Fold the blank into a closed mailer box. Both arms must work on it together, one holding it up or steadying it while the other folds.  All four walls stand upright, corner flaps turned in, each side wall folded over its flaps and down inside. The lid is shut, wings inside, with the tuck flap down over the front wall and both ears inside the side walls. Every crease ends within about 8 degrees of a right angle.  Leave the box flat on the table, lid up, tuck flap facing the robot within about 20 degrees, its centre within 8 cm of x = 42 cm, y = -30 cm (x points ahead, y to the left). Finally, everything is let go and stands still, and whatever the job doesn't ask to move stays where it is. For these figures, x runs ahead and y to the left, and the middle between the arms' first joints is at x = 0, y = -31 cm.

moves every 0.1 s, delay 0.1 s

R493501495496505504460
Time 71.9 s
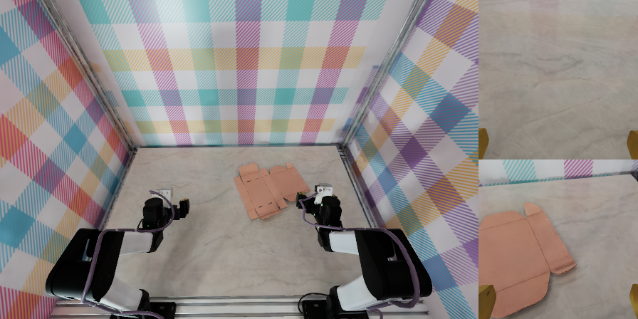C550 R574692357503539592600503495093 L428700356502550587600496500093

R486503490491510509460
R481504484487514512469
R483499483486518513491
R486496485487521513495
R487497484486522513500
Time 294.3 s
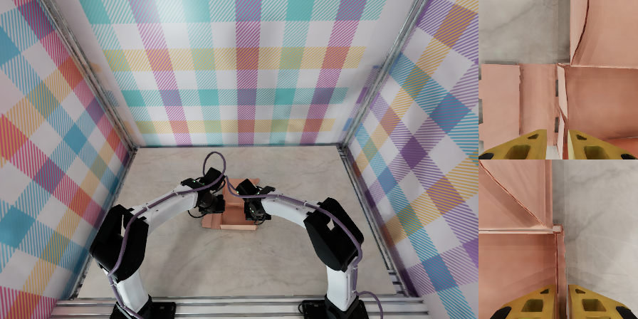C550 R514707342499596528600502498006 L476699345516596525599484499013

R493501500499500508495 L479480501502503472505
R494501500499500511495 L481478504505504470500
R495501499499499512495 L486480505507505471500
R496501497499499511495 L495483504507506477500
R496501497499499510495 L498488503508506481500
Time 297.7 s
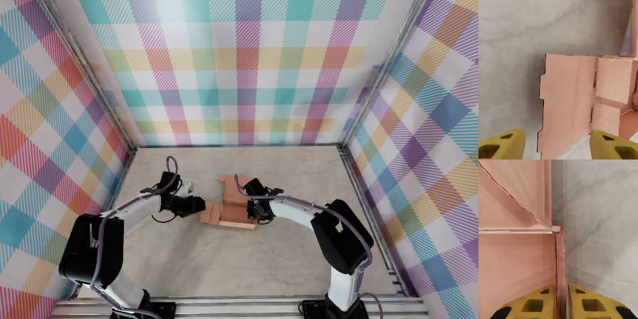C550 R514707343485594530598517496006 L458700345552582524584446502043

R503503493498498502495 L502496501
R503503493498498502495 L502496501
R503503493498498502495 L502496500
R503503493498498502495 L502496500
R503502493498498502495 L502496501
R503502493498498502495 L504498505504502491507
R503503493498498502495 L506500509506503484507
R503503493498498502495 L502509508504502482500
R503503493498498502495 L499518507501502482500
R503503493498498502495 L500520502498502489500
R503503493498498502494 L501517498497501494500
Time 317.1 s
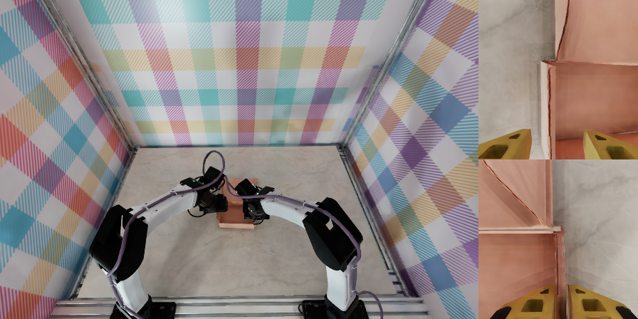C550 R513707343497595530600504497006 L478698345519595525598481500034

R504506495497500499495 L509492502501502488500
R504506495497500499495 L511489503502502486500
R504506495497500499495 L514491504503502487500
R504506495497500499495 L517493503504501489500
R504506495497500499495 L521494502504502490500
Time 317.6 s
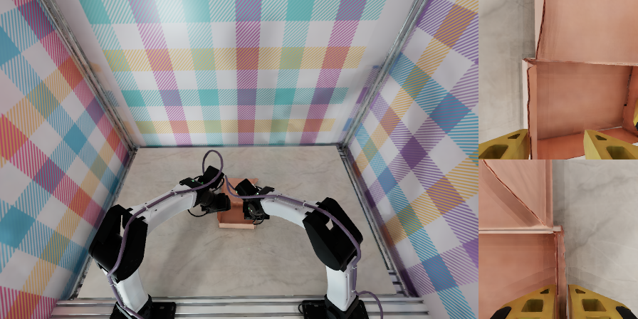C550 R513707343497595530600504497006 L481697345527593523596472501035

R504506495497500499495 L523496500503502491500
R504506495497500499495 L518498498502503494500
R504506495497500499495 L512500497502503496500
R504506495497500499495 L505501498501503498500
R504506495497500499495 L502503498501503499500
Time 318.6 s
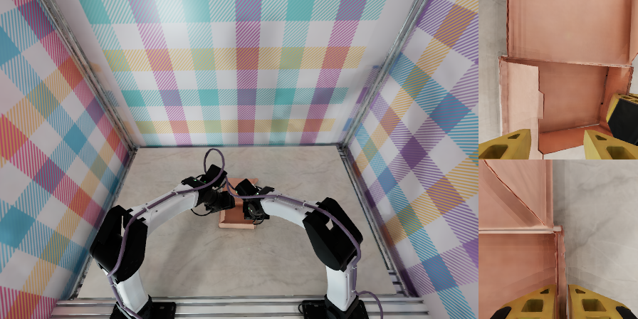C550 R513707343497595530600504497006 L486694345533592523594465505035

R504506495497500499495 L502478499503504498500
R504506495497500499495 L498486495502504499500
R504506495497500499495 L496488495502503500500
R504506495497500499495 L482491495502503506500
R504506495497500499495 L469493496503503511500
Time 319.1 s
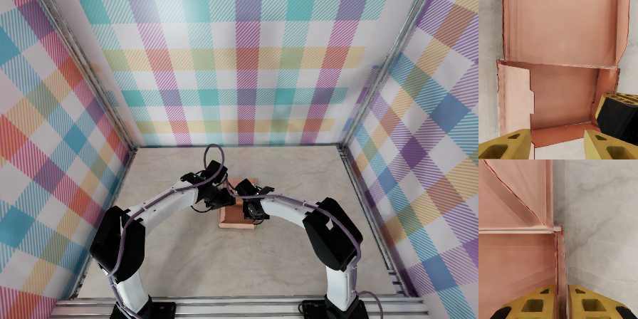C550 R513707343497595530600504497006 L486690346532592523594466505035

R504506495497500499495 L463494497503503513500
R504506495497500499495 L460493500505504513500
R504506495497500499495 L460493503506504513500
R504506495497500499495 L463493503506504512500
R504506495497500499495 L467494501505505511500
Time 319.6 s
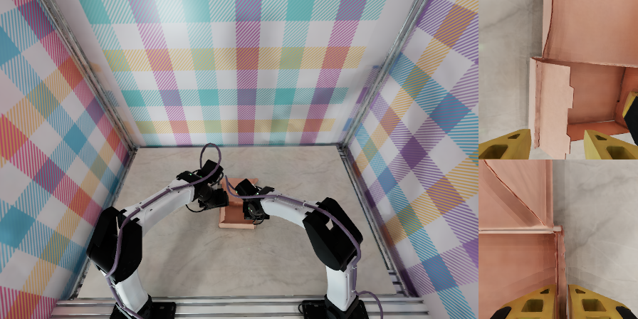C550 R513707343497595530600504497006 L478690346523595523597475505035

R504506495497500499495 L473495499504505509500
R504506495497500499495 L479498497504504507500
R504506495497500499495 L484500496503504505500
R504506495497500499495 L487503495503504504500
R504506495497500499495 L490503497503504503500
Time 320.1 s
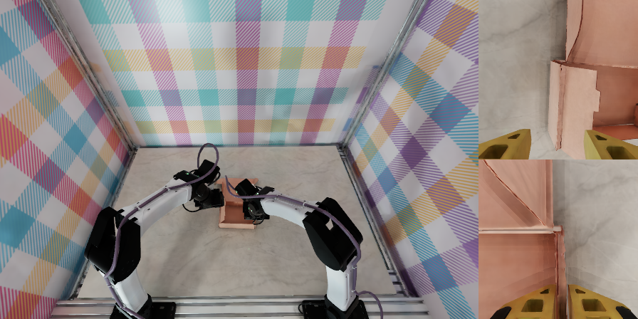C550 R513707343497595530600504497006 L474692346518596523598480503035

R504506495497500499495 L491503499504504502500
R504506495497500499495 L493501501505504502500
R504506495497500499495 L494499503505504501500
R504506495497500499495 L494497503505504501500
R504506495497500499495 L494496504506504501500
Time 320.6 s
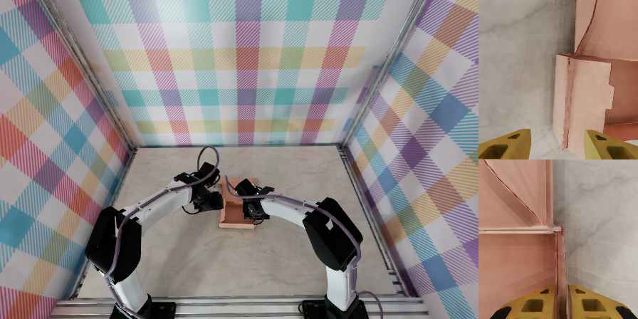C550 R513707343497595531600504497006 L473694344517596521598481504035

R504506495497500499495 L494497503505504501500
R504506495497500499495 L494497503505504501500
R504506495497500499495 L494496503505504502500
R504506495497500499495 L494496503505504502500
R504506495497500499495 L493496503505504502500
R504506495497500499495 L493497503505504502500
R504506495497500499495 L494496503505504502500
R504506495497500499495 L494496503505504502500
R504506495497500499495 L494496503505504502500
R504506495497500499495 L494496503505504502500
R504506495497500499495 L493496503505504502500
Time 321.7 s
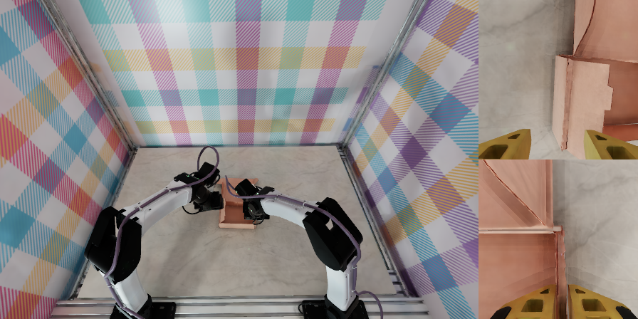C550 R513707343497595531600504497006 L473694344518596521598481504035

R504506495497500499495 L494496502505503501500
R504506495497500499495 L495496502504502501500
R504506495497500499495 L496495503504501500500
R504506495497500499495 L496495504503501500500
R504506495497500499495 L496495503503501500500
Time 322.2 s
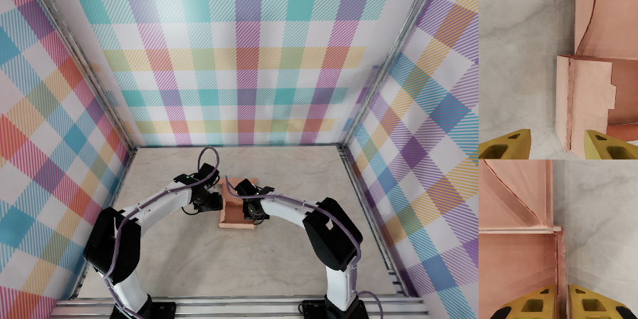C550 R513707343497595531600504497006 L473694344517596522598482500035

R504506495497500499495 L496495503
R504506495497500499495 L495495503
R504506495497500499495 L496495503
R504506495497500499495 L496495503
R504506495497500499495 L496495503
R504506495497500499495 L496495503
R504506495497500499495 L497501505504500500500
R504506495497500499495 L498509507504500499500
R504506495497500499495 L504513506503500500500
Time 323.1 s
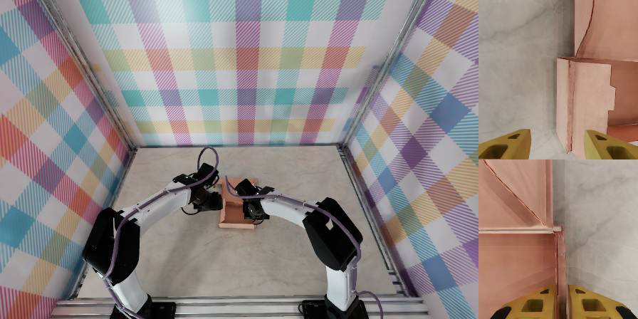C550 R513707343497595531600504497006 L472694345518595524598482499035

R504506495497500499495 L510515505
R504506495497500499495 L516515503
R504506495497500499495 L519520500
R504506495497500499531 L517521498
R504506495497500499531 L512519498497499501500
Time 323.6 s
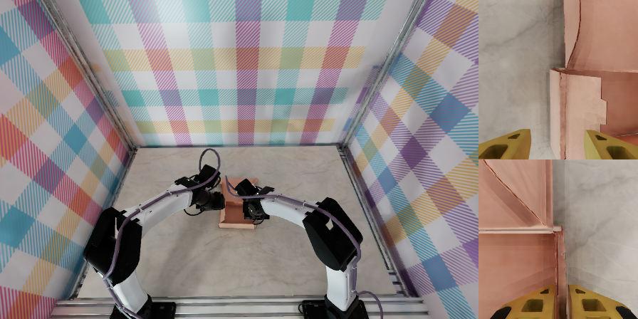C550 R513707343497595531600504497006 L475695347519594529598481498035

R504505494496500499523 L506523501
R502497494 L505528503499498500500
R499481496498499505500 L504536500
R497469497499498508500 L501541496496499502500
R496457499500497510500 L500533496496499502500
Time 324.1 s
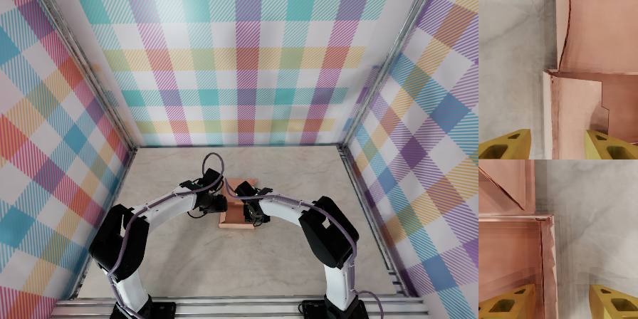C550 R514711341500597526600500497036 L477700347520594529598480498035

R493444503502497512500 L501523497496499502500
R491434510505496514500 L501516497497499502500
R489430513507496515500 L502514497497499502500
R491443511507496511500 L502514497497499502500
R494457507506496508500 L501514497497499502500
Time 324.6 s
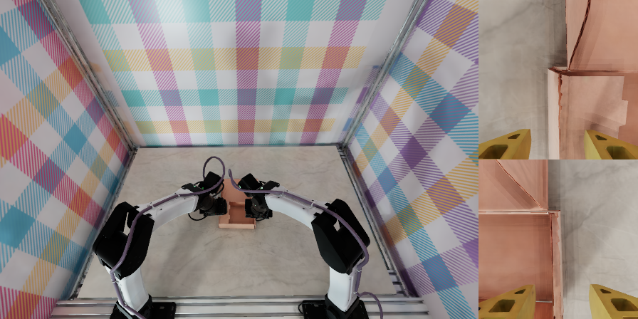C550 R514700341492597524600509497036 L476705346519594527598481498035

R496470515505497503532 L501514497497499502500
R497475525504497500532 L501514497497499502500
R496477537504497498518 L499515496497499503500
R497487539502497496500 L496516496497498505500
R501493535500497494500 L494516495497498512500
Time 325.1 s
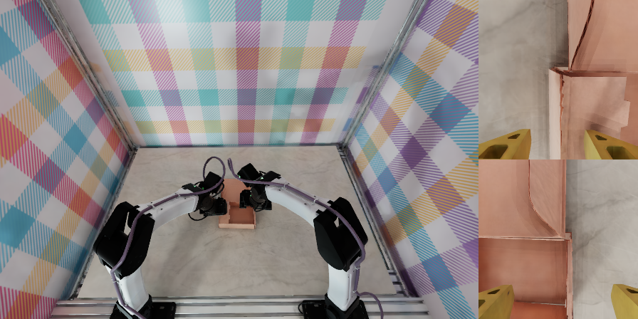C550 R511695348491596525599510498067 L476706346518595527598482499035

R503492531500497493500 L492515494497498517500
R504488524502497495500 L494514493497498516500
R503486521503497496500 L496509495497498514500
R503486518503497496500 L497506496497498512500
R501486521504497497500 L499505498497498510500
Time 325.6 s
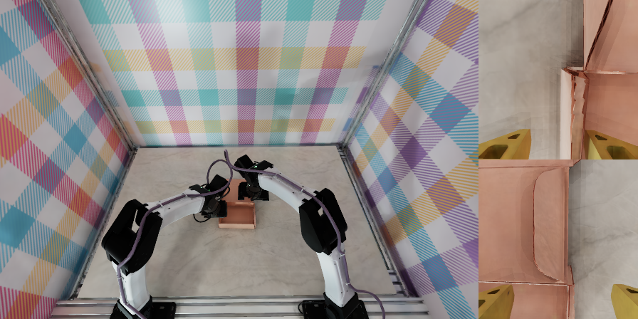C550 R511697358497597523600504499067 L475709346505596528600494499035

R502487519504498498500 L499506496497499509500
R503487517503498498500 L499506494496499509500
R503487516503498498500 L499506494496499508500
R502486515504498499500 L500505494496499507500
R501486512504498500500 L501505494497499504500
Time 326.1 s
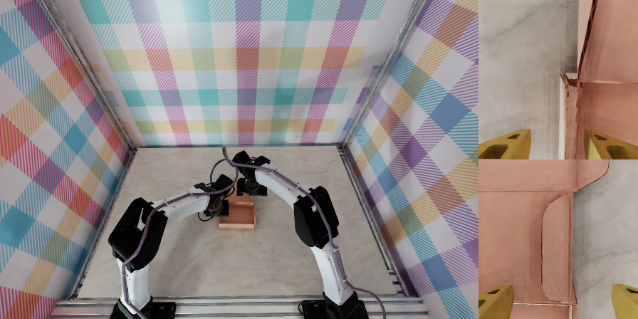C550 R510697362499597523600502500067 L476709347500596529600501500035

R500485512505498501500 L504505495497500502500
R499485512505498501500 L503505495497500502500
R500485511505498501500 L503505495497500502500
R500486511505498501500 L503505495496500502500
R501485510505498501500 L502505495496500502500
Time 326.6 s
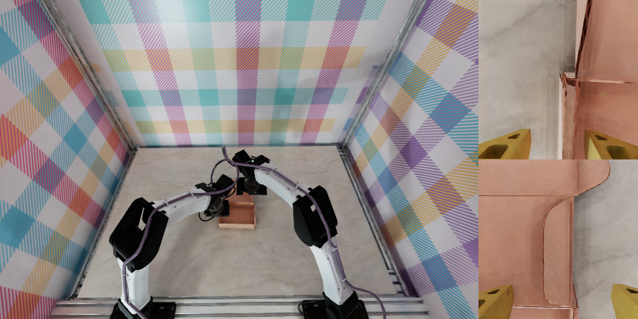C550 R510697363499597523600501500067 L476709347499596529600501500035

R501486510505498501500 L503505495496500502465
R501485510505498501500 L503505495497500502465
R501486510505498501500 L503505495497500502485
R501486510505498501500 L502506495497500502495
R501485510505498501500 L502506494496500502495
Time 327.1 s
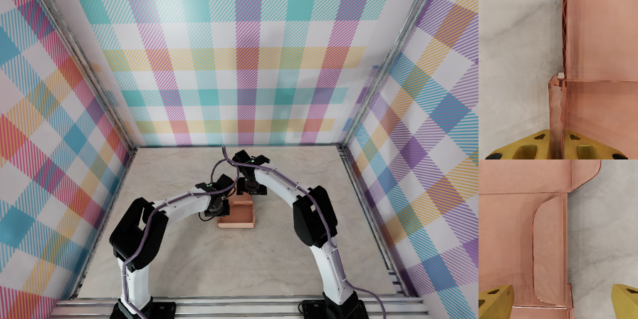C550 R510697363499597523600501500067 L476709347499596529600501500006

R500486510505498501500 L502506494496500502495
R501486510505499501500 L502506494496500502495
R501486510505499501500 L502506494496500502495
R501486510505499501500 L502506494496500502495
R501486510505499501500 L502506494496500502495
R500486510505499501500 L502506494496500502495
R500486510505499501500 L502506494496500502495
R499487508504499501500 L502505495497500502495
R499488506504498501500 L501505495497500501495
R499489506503499501500 L501505495
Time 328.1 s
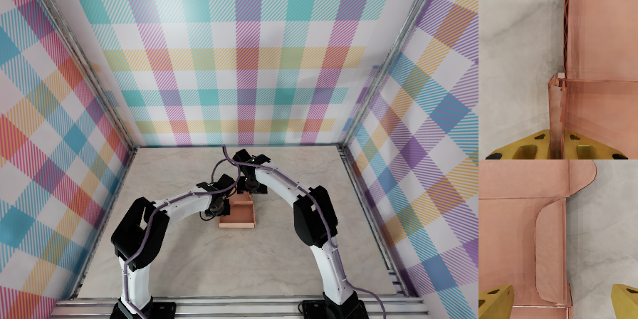C550 R510696364499597524600501500067 L477709347498596528600502500006

R499490505503499501500 L501505495
R499490505503499501500 L501505495
R499490505503499501500 L501505495
R499490505503499501500 L501505495
R499490505503499501500 L500505495
R499490505503499501500 L500505495
R499490505503499501500 L500505495
R499491504503499501500 L500505495
